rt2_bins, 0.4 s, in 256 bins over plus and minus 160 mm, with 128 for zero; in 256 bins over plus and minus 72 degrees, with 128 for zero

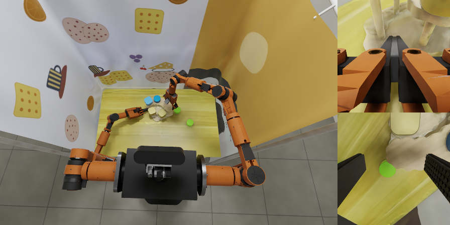R 496 -27 186, -5 5 -100, 73 68 0, 72. L 518 164 27, 44 -73 -52, -86 -52 -1, 0. Camera -14 -27 1377, 35 0 -93, 4 -100 1

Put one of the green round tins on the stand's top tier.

0 150 84 165 128 128 128 0 128 128 128 128 128 128 255
